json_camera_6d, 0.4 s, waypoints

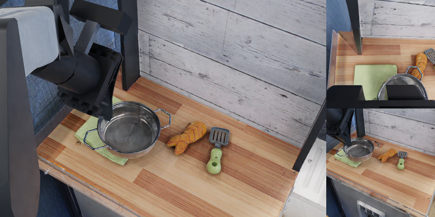R -95 11 678, 41 21 89, 83 33 -46, 5. Camera 605, 0 -61 -79
{"arm": {"position": [-0.095, 0.011, 0.678], "rotation": [0.391, -0.919, 0.041, 0.826, 0.331, -0.456], "gripper": 0.005}}

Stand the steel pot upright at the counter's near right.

{"arm": {"position": [0.016, 0.076, 0.626], "rotation": [0.529, -0.848, -0.042, 0.703, 0.465, -0.538], "gripper": 0.000}}
